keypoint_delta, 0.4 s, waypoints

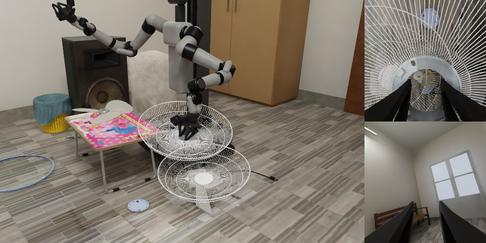R -700 4 1895, -40 -60 -69, -91 20 36, 36. L 7 586 1392, -35 93 6, -58 -27 77, 41. Base. Camera 968, 0 34 94, 100 0 0

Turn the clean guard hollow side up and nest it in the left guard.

R500500500500500500500499500 L558554487522522477557502462 B500500500
